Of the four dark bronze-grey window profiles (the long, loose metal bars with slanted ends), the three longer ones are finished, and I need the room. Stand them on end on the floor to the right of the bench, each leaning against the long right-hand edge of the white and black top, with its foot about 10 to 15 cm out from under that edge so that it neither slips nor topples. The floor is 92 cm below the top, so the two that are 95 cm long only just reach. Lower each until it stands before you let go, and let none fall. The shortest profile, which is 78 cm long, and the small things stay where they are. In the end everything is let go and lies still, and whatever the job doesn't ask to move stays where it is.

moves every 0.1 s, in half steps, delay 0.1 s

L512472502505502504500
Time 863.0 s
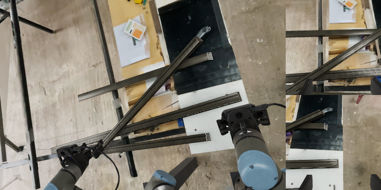C566 R493712250488588546596499527088 L345712215489587547597500523088

L525444503512502509500
L541412505518504515500
L545400506521504517500
L548390508523504517500
L548390508523504517500
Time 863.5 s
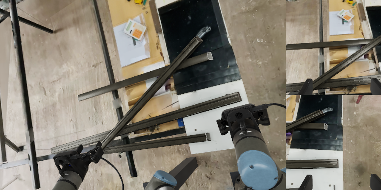C566 R493712250488588546596499527088 L352696216483580557598506521088

L549392506521504517500
L549392506521504519500
L549392506521504517500
L549392506523504519500
L544398504521504517500
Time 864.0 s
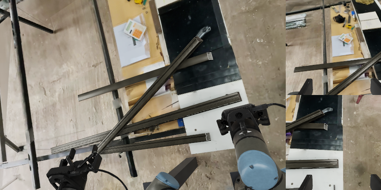C566 R493712250488588546596499527088 L364669217474565572597517519088

L541406505520504516500
L525444503510502508500
L510478502
hold
hold
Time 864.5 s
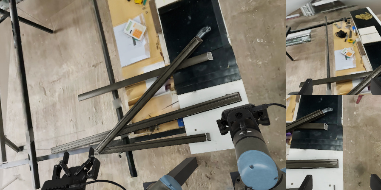C566 R493712250488588546596499527088 L369657218471557577596522519088

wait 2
R497500503
R488502510497504501500
R471504521495508502500
R453506533492512503500
R436510544492514505500
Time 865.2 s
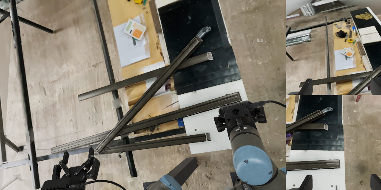C566 R489713253488589544597501523088 L369657218471557577596522519088

R422516554489518506500
R404522560487522506500
R390530563485526505500
R375538564485528505500
R363548561487530506500
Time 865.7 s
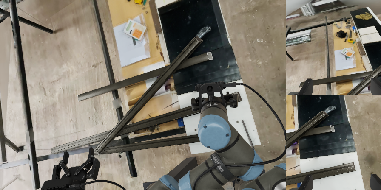C566 R466719267492593536600507504088 L369657218471557577596522519088

R350560556486532503500
R340572550487534501500
R332582543487536499500
R326594534490536498500
R324604523490536498500
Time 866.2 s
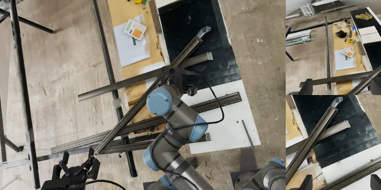C566 R434734277499596528598507479088 L369657218471557577596522519088

R325614510493534497500
R330620497495534496500
R338624487498534495500
R348626478498534495500
R359626470498530495500
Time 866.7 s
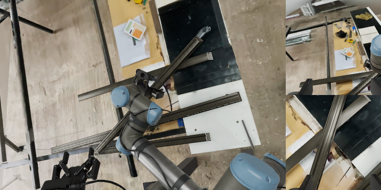C566 R391764277510597522587502450088 L369657218471557577596522519088

R372624464500528496500
R388616462501526496500
R405606462504524495500
R422592464503518497500
R437576469503514497500
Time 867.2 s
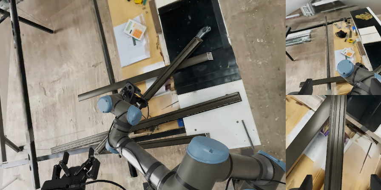C566 R368787270517596520576500435088 L369657218471557577596522519088

R455556477501510498500
R472534485501508498500
R490516494
R494504498
hold
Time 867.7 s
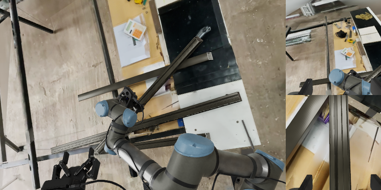C566 R361797265520596520571500430088 L369657218471557577596522519088

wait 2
R500512500
R501524498
R501528498
R501528498500498500482
R501530498500498500482
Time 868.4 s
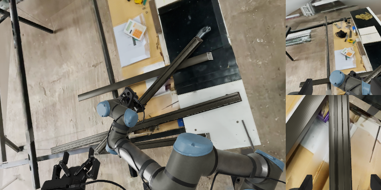C566 R361801265520596520571500430087 L369657218471557577596522519088

R501528498500498500483
R501530498
R500530500
R500528500
R500528500
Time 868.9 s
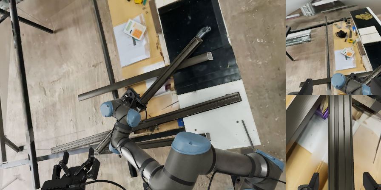C566 R361807265519596520572500430070 L369657218471557577596522519088

R501530498
R501530498
R500516500501500498460
R500506500501500498460
R500500500500500500460
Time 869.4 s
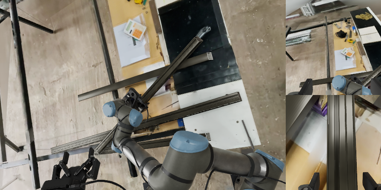C566 R361812265520596520572500430061 L369657218471557577596522519088

R500500500500500500460
R500500500500500500460
R500500500500500500460
R500500500500500500460
hold
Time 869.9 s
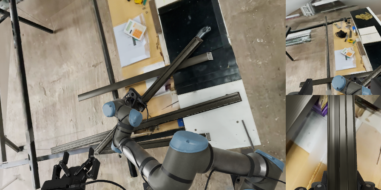C566 R361812265520596520572500430041 L369657218471557577596522519088

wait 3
R510472506
R519444512
R538422523
R548420531
R560424538
R562430539
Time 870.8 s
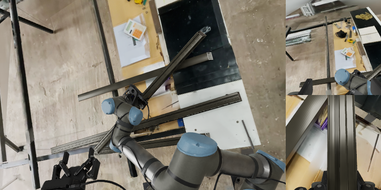C566 R368800269520596520572499430041 L369657218471557577596522519088

R562436539
R560440538
R538462523
R517482511
R500498500
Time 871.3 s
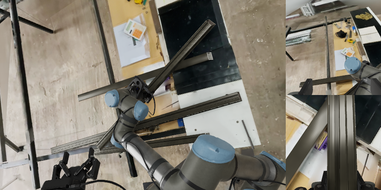C566 R380788277520596520572499430041 L369657218471557577596522519088

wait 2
R507498509500502500490
R528498532496506500490
R564500567487512499490
R601504599479518498490
R637506623475524499490
R671504636472528500490
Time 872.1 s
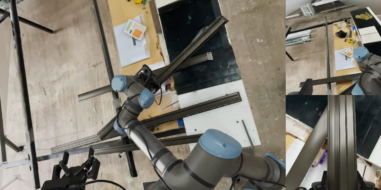C566 R397788293522597507564491424041 L369657218471557577596522519088

R701502641468532505490
R731498635464534510490
R752496624465538514490
R770494605467540519490
R776492584470540523490
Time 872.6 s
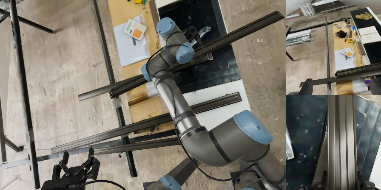C566 R444788321514597478545474414041 L369657218471557577596522519088

R777488561473540526490
R764486539479538526490
R744484518484538526490
R715486503488532525490
R680486494491528522490
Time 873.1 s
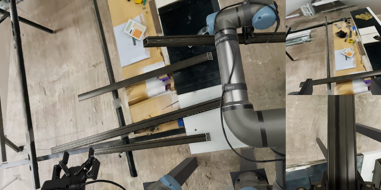C566 R505784331485591461523465409041 L369657218471557577596522519088

R634490491494520517490
R580494492496514509490
R534500496499506504490
R507500498
hold
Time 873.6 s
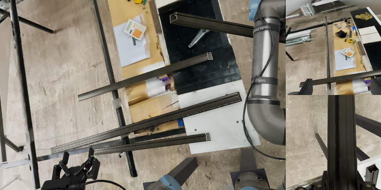C566 R528783330471587461515463408041 L369657218471557577596522519088

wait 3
R499514502500500504490
R497560507498498512490
R497628514496496522490
R494698515493494534490
R493748506496494544490
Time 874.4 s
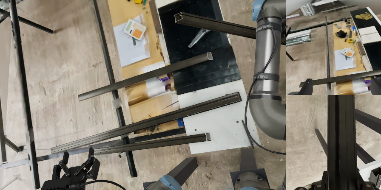C566 R528797332464584459520464409041 L369657218471557577596522519088

R490788488497496552490
R488812463500500556490
R492704469499502536490
R490706453504504536490
R485732432507508543490
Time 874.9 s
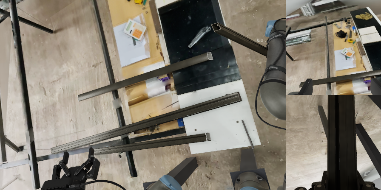C566 R525856328436565458533474409041 L369657218471557577596522519088

R488704436505506536490
R485684426507510533490
R480690413511512534490
R473738374514518542490
R473692385512518535490
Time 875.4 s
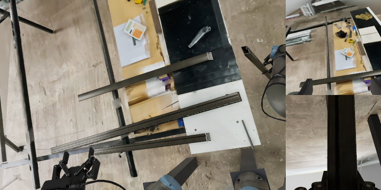C566 R522903310417545468531490406041 L369657218471557577596522519088

R478640406510516523490
R483588438505510515490
R492538471502504505490
R497510490
hold
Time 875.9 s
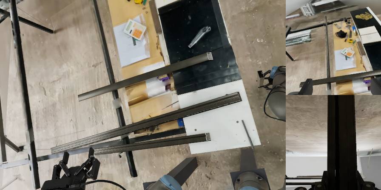C566 R518927294409534478524500403041 L369657218471557577596522519088

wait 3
R500502500
R500502500499500502490
R500504500499500504490
R499504497
R499506497
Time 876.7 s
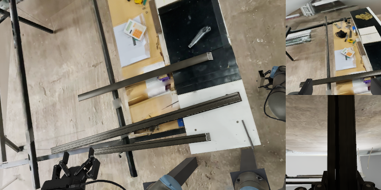C566 R518927294408533478524500403041 L369657218471557577596522519088

R499506497
R499506497
R500506500
R500506500
R500506500
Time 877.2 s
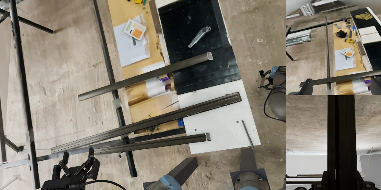C566 R518928294408533478524500403041 L369657218471557577596522519088

R499506497
R499506497
R499506497
R500506500
R500506500
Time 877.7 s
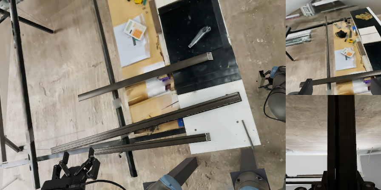C566 R518929294408533478524500403041 L369657218471557577596522519088

R498504499
R499504497
R499506497
R499506497
R500506500
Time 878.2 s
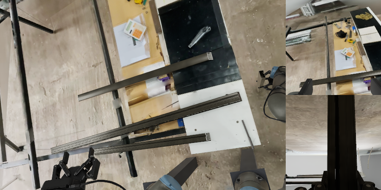C566 R518930294408533478524500403041 L369657218471557577596522519088

R500506500
R500506500
R500500500
R500500500
hold
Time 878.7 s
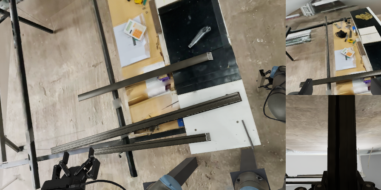C566 R518930295408533478524500403041 L369657218471557577596522519088

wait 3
R493502497
R487502495501500496490
R477502493
R473502492503500493490
R475502493502500494490
R475502493503500493490
R473502492501500492490
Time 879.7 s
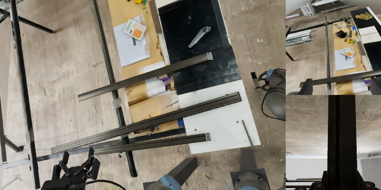C566 R513930293410537479523501403041 L369657218471557577596522519088

R473504492501500492490
R479502494
R484502496501498496490
R491502496501498498525
R496500499501500498525
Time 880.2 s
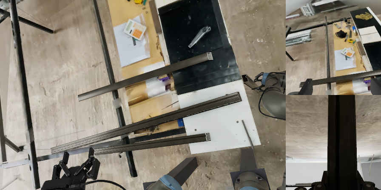C566 R508931292411541478524500403041 L369657218471557577596522519088

R500500500500500500525
R500500500500500500518
R501498503500500500505
hold
hold
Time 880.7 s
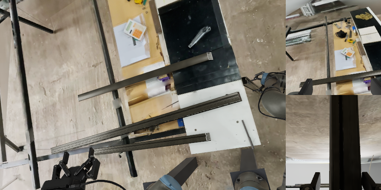C566 R508931292411541478524500403066 L369657218471557577596522519088

hold
hold
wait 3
R518484505500500500522
R533468508500500500522
R549438512500500500521
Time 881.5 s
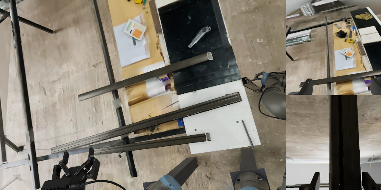C566 R510929292411541479524500403073 L369657218471557577596522519088

R551420511500500500508
R546398509500500496500
R540390509500498494500
R528382506498498489500
R523382507497498486500
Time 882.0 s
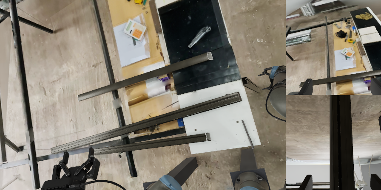C566 R521906295413544478524499403088 L369657218471557577596522519088

R511382504494498481500
R507382505495496479500
R501380503495494474500
R499380504494494472500
R492380503492494469500
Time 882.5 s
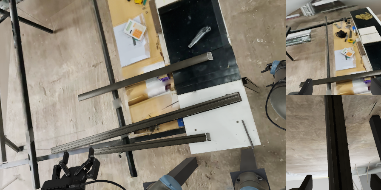C566 R522881296422556474526492404088 L369657218471557577596522519088

R490382503493496467500
R488382504494494466500
R485382505492494465500
R481382506492494465500
R480382503492494465500
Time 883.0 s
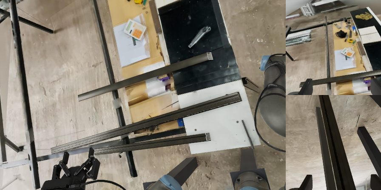C566 R520853298440573467526479406088 L369657218471557577596522519088

R477382504491494467500
R474382505491494467500
R470384506492496469500
R469384508494496470500
R467384509495496474500
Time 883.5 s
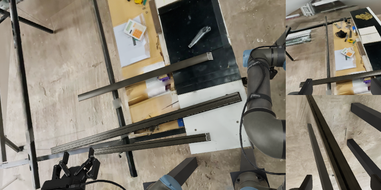C566 R513823299465584459523465409088 L369657218471557577596522519088

R466384511496496477500
R462388511496496483500
R461390513497498486500
R463406512497498490500
R469420509499498491500
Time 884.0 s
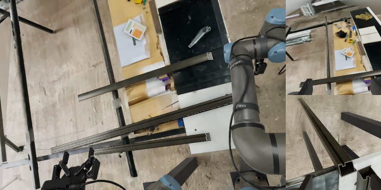C566 R505797301478587456520460411088 L369657218471557577596522519088

R483458504
R492482503
hold
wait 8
R489502506
R453504527501498492500
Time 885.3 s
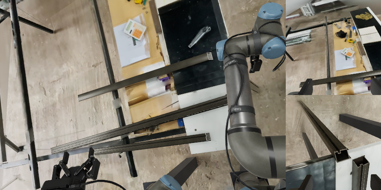C566 R503792302480587456520459411088 L369657218471557577596522519088

R399510556503494482500
R341514581506488472500
R286520590510486468500
R234522580518486464500
R190526560525488462500
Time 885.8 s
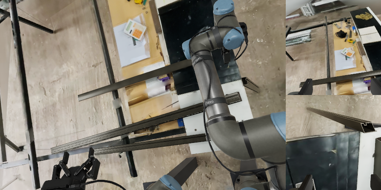C566 R470795317499591459519460410088 L369657218471557577596522519088

R294518529517492477500
R279520506519492477500
R237520481528490478500
R266518479524492483500
R281518457524494488500
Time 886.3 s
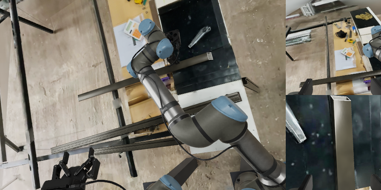C566 R404800320523595481519476405088 L369657218471557577596522519088

R263518431528494489500
R291518435525494490500
R328516428521494495500
R336514420522496498500
R311514400524494499500
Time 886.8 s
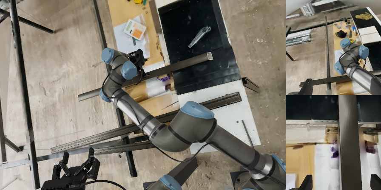C566 R359803305529596500522493403088 L369657218471557577596522519088

R388510434515498499500
R454504470506498500500
R490502492
hold
R499496502
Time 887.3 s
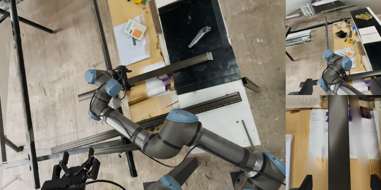C566 R345805297529595507524500403088 L369657218471557577596522519088

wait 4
R502510501
R502522501
R503526499
R500526500499500502485
R500528500499500502485
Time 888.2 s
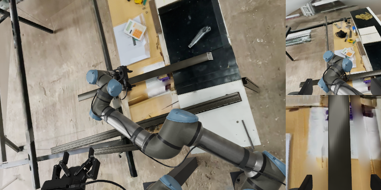C566 R345808297529595507524500403087 L369657218471557577596522519088

R500526500499500502486
R503528499
R501530498
R500524500
R500528500
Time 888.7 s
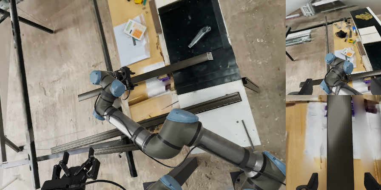C566 R345814297528596507524500403073 L369657218471557577596522519088

R500534500
R500532500
R503520499501500498460
R503510499500500500460
R503506499500500500460
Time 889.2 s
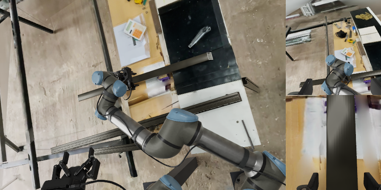C566 R345819297528596507524500403064 L369657218471557577596522519088

R498500499500502500460
R500500500500502500460
R500500500500500500460
R500502500500500500460
hold
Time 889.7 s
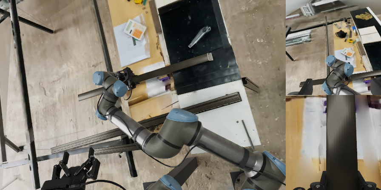C566 R345819297528596507523500403044 L369657218471557577596522519088

hold
hold
hold
R510472502
R519442505
R540410513
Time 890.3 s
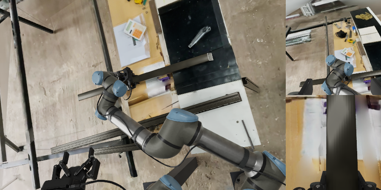C566 R347815297529596507523500403044 L369657218471557577596522519088

R551402517
R561400519
R563402520
R565402521
R567404521
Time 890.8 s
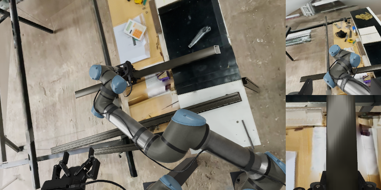C566 R359796301529596507523500403044 L369657218471557577596522519088

R567404521
R569406522
R566412519
R562418517
R537450510
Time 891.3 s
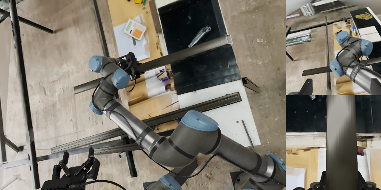C566 R374775306529596507523500403044 L369657218471557577596522519088

R515478506
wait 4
R510502506498500499490
R540512524494500500490
R584528549487500499490
R634544570481502499490
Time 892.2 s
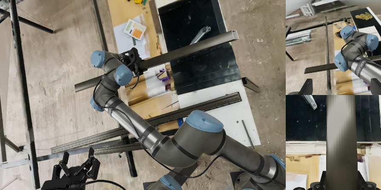C566 R381772309529596505523498403044 L369657218471557577596522519088

R679558586477504500490
R721570589473504503490
R755578584469506508490
R784582570467506513490
R808582551467508519490
